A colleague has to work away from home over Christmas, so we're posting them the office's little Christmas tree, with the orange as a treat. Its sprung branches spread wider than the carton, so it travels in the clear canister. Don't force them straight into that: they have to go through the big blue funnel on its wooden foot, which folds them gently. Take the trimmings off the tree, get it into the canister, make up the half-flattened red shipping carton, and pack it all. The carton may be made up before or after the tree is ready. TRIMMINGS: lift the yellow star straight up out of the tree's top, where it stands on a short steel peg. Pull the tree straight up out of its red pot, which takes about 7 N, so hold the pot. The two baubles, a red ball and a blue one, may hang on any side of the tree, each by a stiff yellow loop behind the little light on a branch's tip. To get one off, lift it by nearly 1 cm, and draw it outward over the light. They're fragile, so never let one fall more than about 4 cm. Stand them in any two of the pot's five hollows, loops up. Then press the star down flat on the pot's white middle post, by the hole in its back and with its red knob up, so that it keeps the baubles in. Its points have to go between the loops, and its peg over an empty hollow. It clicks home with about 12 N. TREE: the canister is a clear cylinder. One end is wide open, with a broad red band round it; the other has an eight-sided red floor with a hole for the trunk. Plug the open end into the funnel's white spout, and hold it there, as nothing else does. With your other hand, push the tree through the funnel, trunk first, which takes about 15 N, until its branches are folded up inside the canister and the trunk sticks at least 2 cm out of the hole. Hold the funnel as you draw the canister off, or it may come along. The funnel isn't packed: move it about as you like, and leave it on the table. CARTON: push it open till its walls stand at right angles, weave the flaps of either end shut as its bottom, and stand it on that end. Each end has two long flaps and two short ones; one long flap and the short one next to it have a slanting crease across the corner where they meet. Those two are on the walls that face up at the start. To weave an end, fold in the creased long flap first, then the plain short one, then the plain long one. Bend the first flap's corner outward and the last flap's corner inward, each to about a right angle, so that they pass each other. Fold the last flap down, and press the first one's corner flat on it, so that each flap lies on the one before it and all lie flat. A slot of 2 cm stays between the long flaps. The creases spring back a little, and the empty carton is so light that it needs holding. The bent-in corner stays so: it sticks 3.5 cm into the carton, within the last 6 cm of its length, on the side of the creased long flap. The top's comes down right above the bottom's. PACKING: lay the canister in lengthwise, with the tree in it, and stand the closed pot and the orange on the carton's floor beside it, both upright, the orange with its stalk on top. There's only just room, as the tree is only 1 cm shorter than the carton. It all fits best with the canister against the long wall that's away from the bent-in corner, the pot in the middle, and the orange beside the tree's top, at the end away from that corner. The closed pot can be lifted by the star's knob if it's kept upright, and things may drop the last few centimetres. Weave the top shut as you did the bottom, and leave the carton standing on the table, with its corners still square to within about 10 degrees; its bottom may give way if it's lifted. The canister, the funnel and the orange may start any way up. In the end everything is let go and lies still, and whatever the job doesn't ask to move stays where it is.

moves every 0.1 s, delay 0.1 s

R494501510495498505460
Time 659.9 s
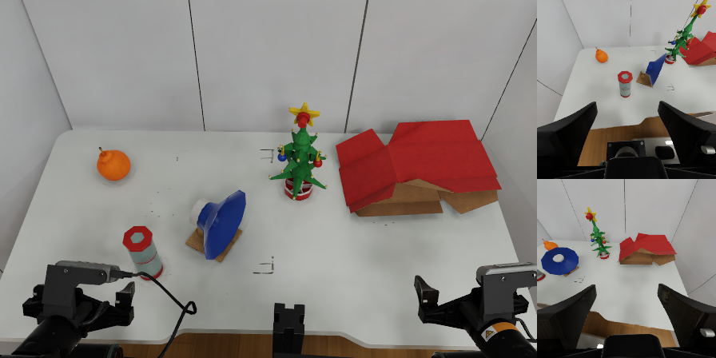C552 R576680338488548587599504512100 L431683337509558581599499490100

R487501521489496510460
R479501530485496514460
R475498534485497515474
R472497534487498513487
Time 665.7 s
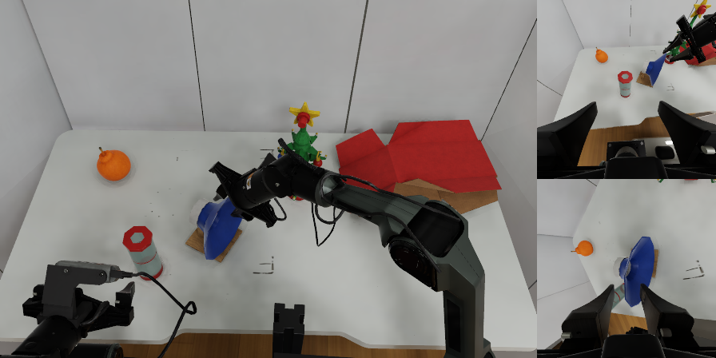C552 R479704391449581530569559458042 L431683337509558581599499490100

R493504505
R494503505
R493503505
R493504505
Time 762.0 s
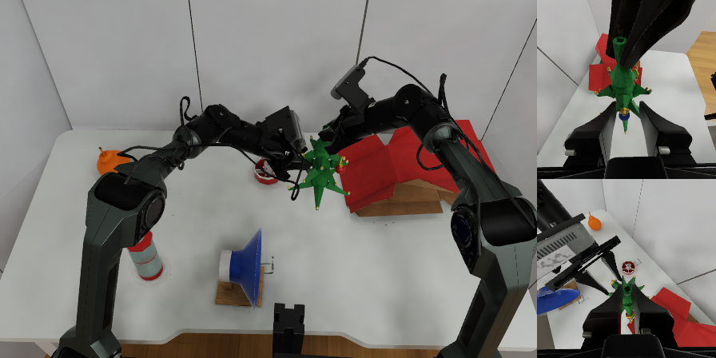C552 R530681420443571540558501581013 L522695416581558513516500401037

L499503503
L499503503
L500503502
L500502502
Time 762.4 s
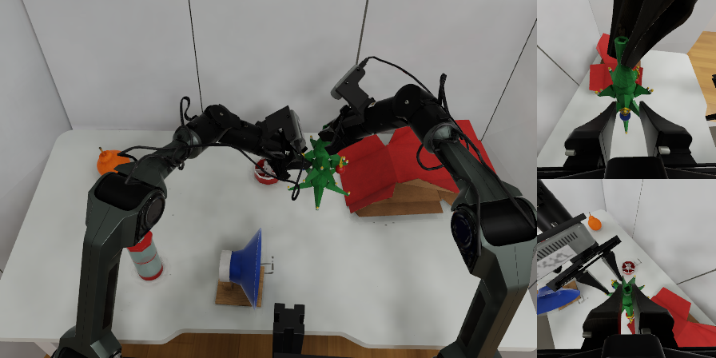C552 R530681420443571540558501581013 L522695416581558514516500401037

L500502501
L500502501
L500502501
L499502501
L499502501
hold
L499502501
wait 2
L499502502
L499502504
L499501503500499500495
L499500503500499499495
L499499503500499499494
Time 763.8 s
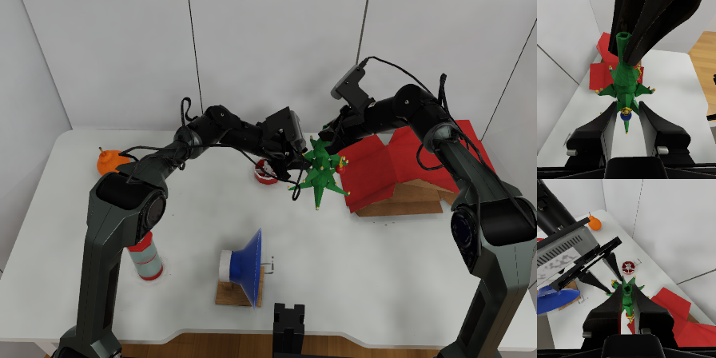C552 R530681420443571540558501581013 L522696417581558514517500401034

L499499502500499500494
L498500502500499500494
L498500502501500500494
L498500502501500500494
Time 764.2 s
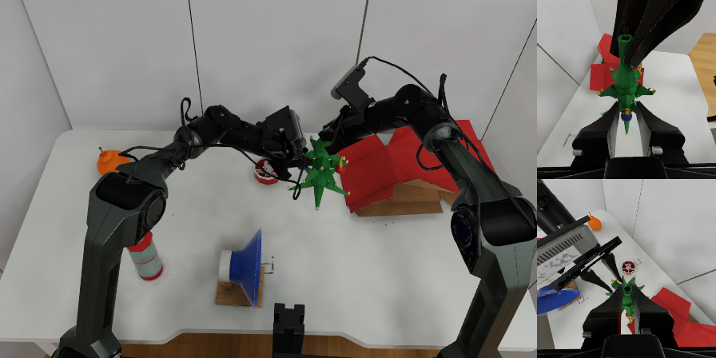C552 R530681420443571540558501581013 L523696417581557514517500402026

L498500501500500500494
L498500501500500500494
L498500501500500500494
L498500501500500500494
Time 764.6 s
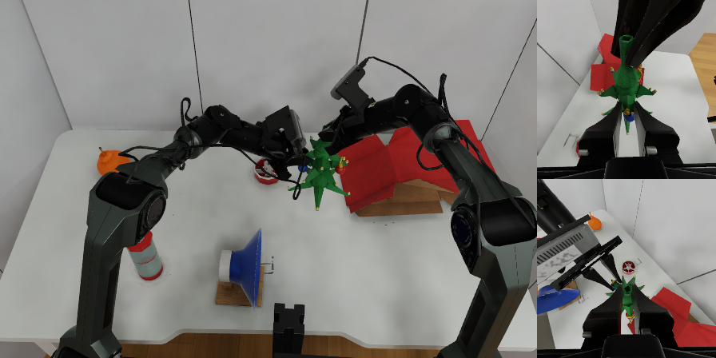C552 R530681420443571540558501581013 L522696417581557514517500402019

L498500501500500500495
L498500501500500500495
L499500501500500500507
L499500500
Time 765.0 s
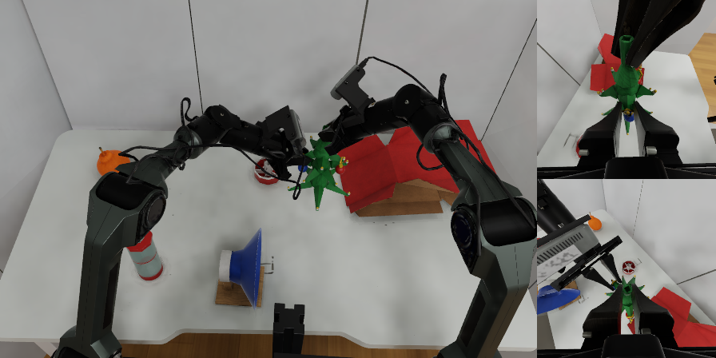C552 R530681420443571540558501581013 L522696417581557514517500402018

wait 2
L499498500
L499497500
L500495500
L500493501
L500491501
L499490501
L499493500
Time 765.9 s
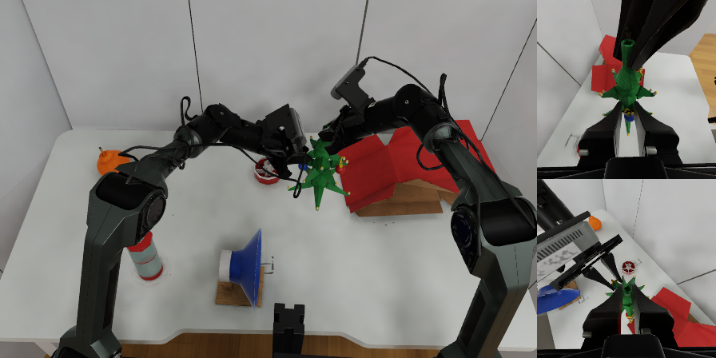C552 R530681420443571540558501581013 L523695418581557515518500402018

L499494499
L499495499
L499495499
L499495499
L499495499
L499495499
L499495499
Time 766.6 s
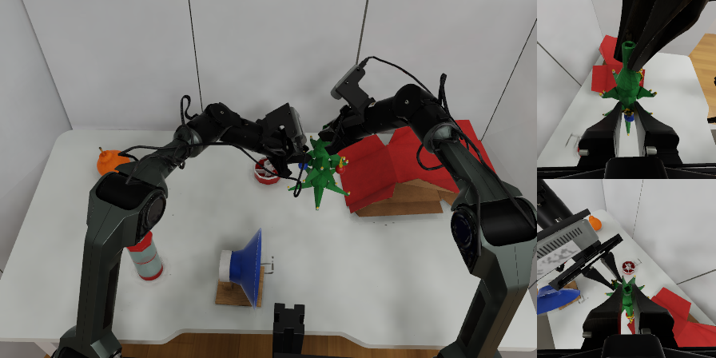C552 R530681420443571540558501581013 L523695418581557515518500402018

L500496499
L500497499
hold
hold
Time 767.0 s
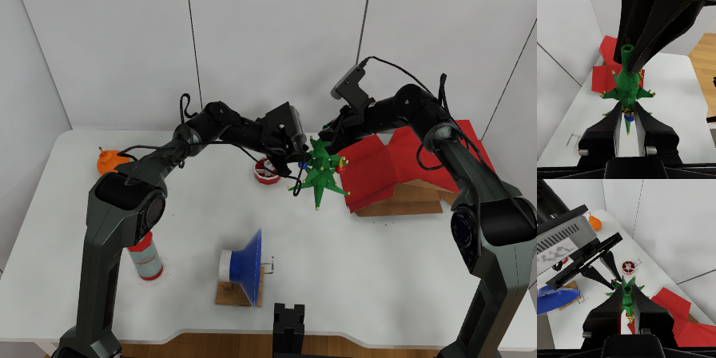C552 R530681420443571540558501581013 L522694418581557515518500402018

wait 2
L498499499
L496499499
L493499498
L491501497
L490503497
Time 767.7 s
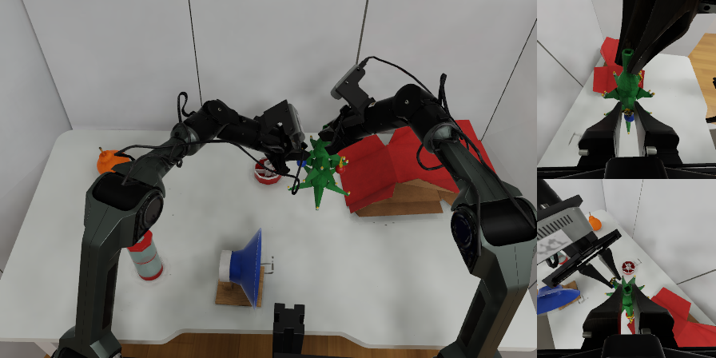C552 R530681420443571540558501581013 L521692418581557515518501402018

L490504497
L491504497
L491504496
L494503497
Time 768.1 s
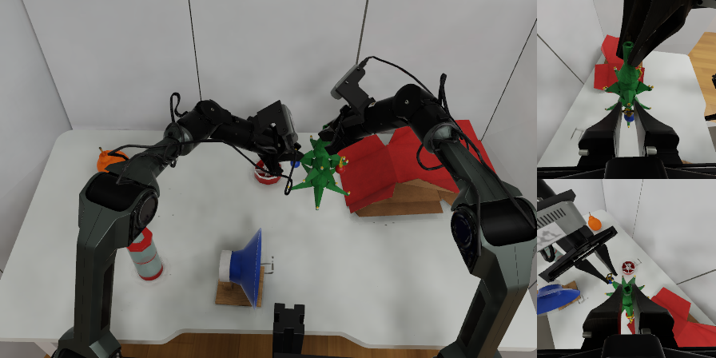C552 R530681420443571541558501581013 L518692417581557515518501402018

L494503497
L494503496
L495503496
L498503497
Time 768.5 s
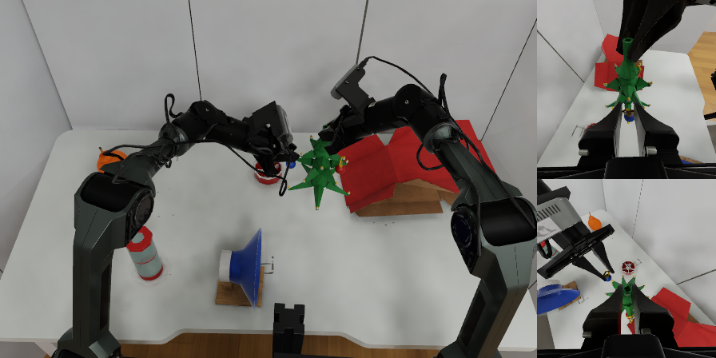C552 R530681420443571541558501581013 L516692417581557515518501402018

L500503498
L500503498
L500503498
L500503498
L501503498
L501503498
L500502498
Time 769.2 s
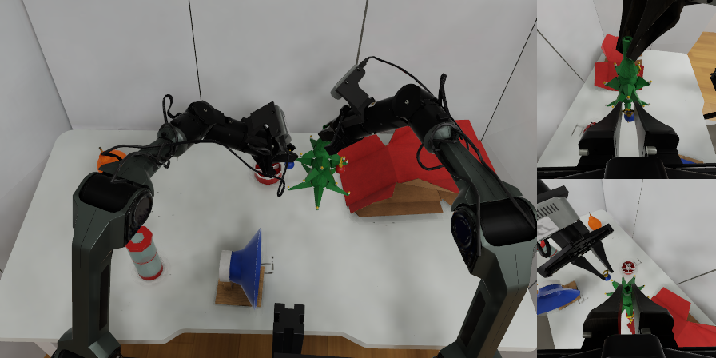C552 R530681420443571541558501581013 L515692416581557515518501402018

L500502498
L501502498
L501502499
L500502499
L500502499
L501502499
L501502499
L500502499
L500502499
R503501503500506500490 L495502498
R506501507499512500490 L490502496
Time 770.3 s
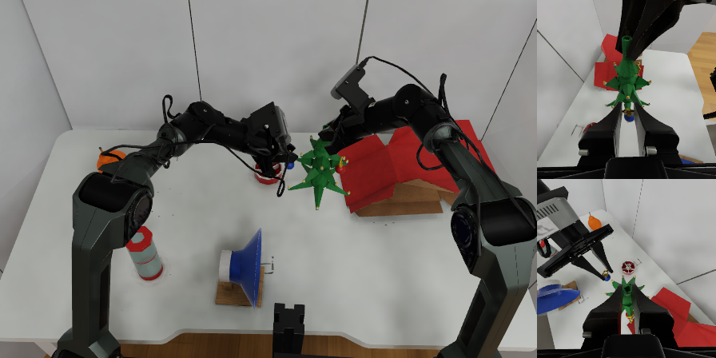C552 R530681421443571541558500581013 L515692416581557515518501402018

R509501510499518500490 L485503496499501501500
R510501510499519499490 L484503496498501502500
R510500509499520499490 L484508497497499503500
R510500509499519499490 L484514497496497505500
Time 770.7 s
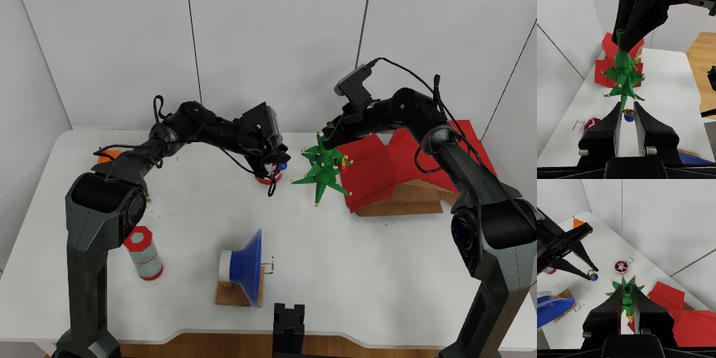C552 R533681424451572549572501570013 L510692416581557515518500402018

R510500510499520499490 L484523500494493509500
R510499510500519499490 L485528505492490512500
R510499510500520499490 L485530509492487514500
R510498511500519499490 L485531510492486514500
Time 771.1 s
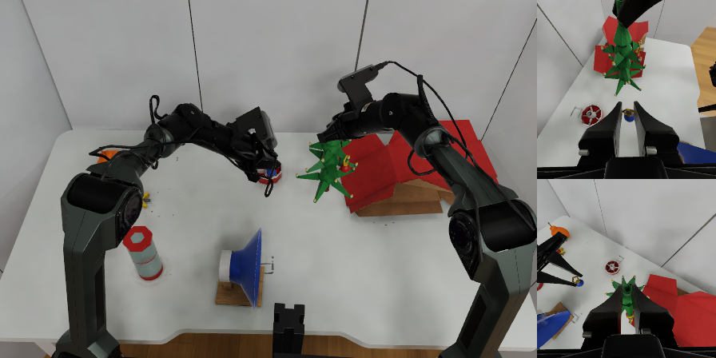C552 R536682426464574556585502552013 L505698415574566515524495403018

R510497512501519499490 L486531511494486514500
R510497514501519499490 L486530512494486514500
R510498514501519499490 L486528515496485514500
R510499513500520499490 L486526516497484513500
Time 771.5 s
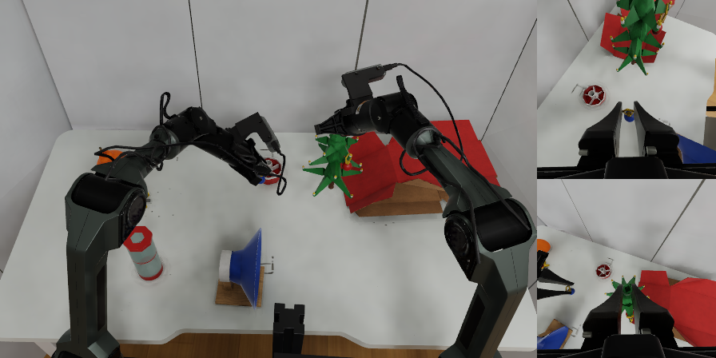C552 R539682430477575562594501533013 L499706417560578519539492408018

R510500511499520499490 L485524518499483512500
R511501511499519498490 L485522519500483512500
R511501511499519498490 L485519521502483511500
R512500511500519498490 L486517522504483511500
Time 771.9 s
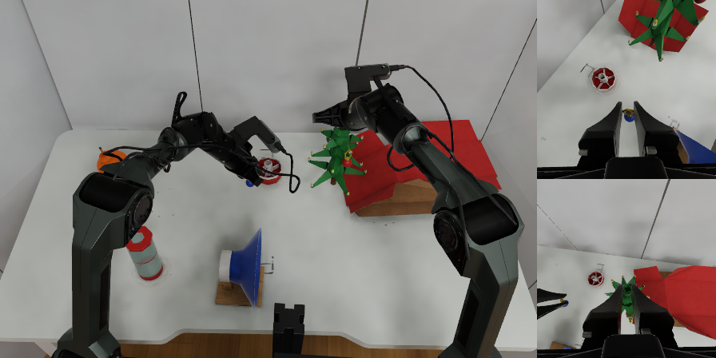C552 R542682433491576565599502511013 L494713421544586525556496417018

R512500511500519498490 L487515524506483510500
R512500510500520498490 L488513526507483509500
R512499510499520497490 L490509527509483507500
R512500510499520497490 L491507528510483505500
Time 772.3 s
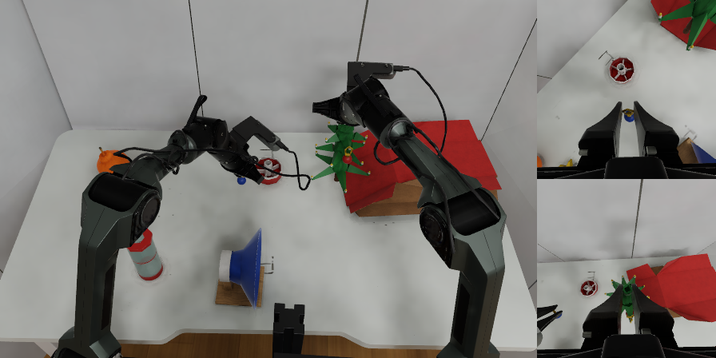C552 R545682436504577564600501493013 L489718427529589534569505428018

R509499506500513497490 L495504529512483504500
R506500503500507497490 L497501529513484503500
R504499501500503497490 L502499530515486501500
R503498501 L505497530516487499500
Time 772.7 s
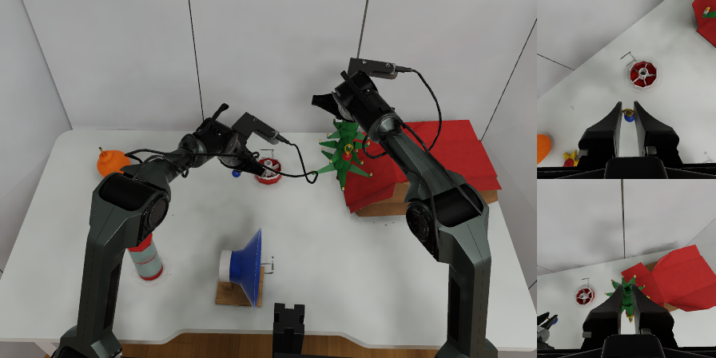C552 R547683438515578561597500477013 L484720435513586549582518446018

R503498501 L510494529517489496500
R502498501 L515493528518490494500
R502499501 L521492527518492492500
R502499501 L527491525518494490500
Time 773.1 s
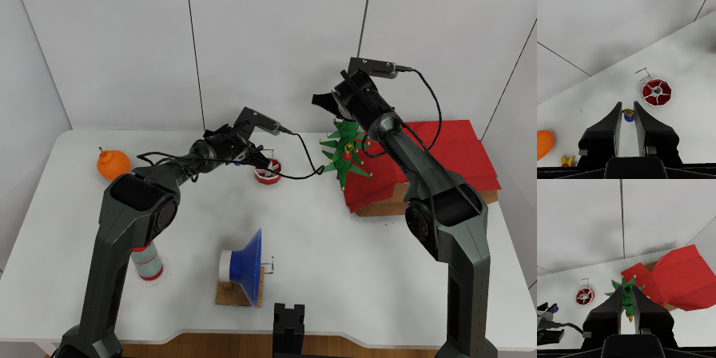C552 R548683438515578561597500476013 L485719444506576564590524463018

R502499501 L533492521517498488500
R502499501 L538492518516500486500
R502499501 L540497513513502485500
R502499501 L538501508509504487500
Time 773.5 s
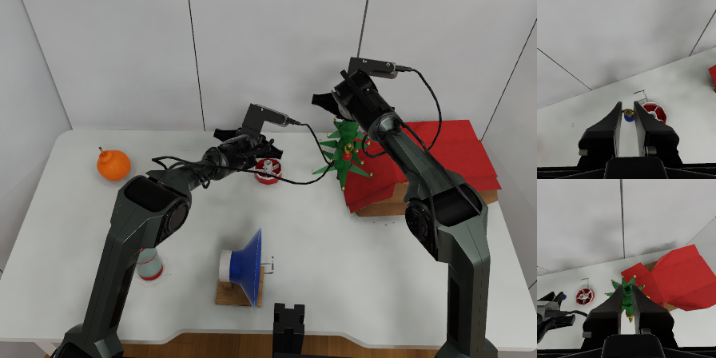C552 R548683438515578561597500476013 L492716451509562578595519474018

R502499501 L533503504506504489500
R502499501 L524508502504504493500
L517511501503503496500
L513513500502503498500
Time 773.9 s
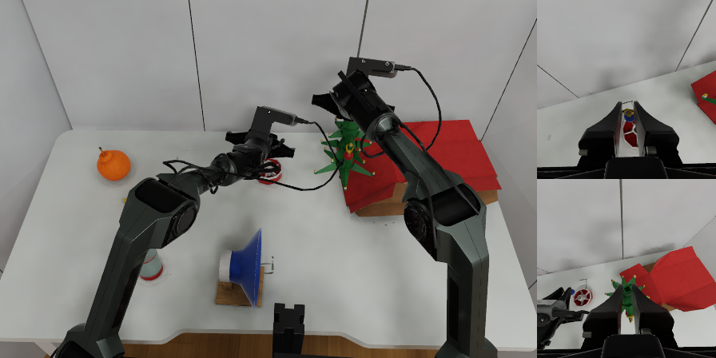C552 R548682438517577561597498476013 L499717453516555582596511474018

L510512499501503499500
L509512498
L509513497
L508515497
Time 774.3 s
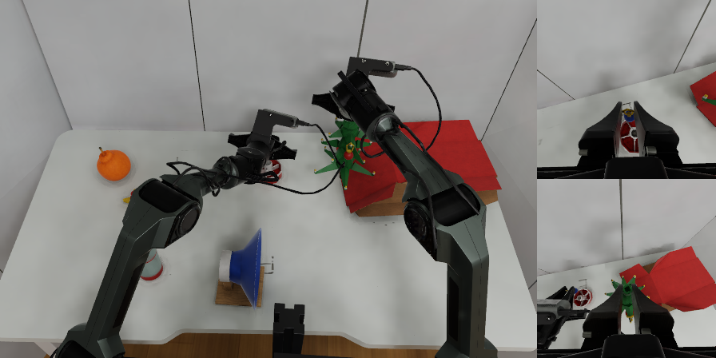C552 R548682438517577562597497476013 L501718453518553583596509474018

L507516497
L507514496
L507511496
L506509496
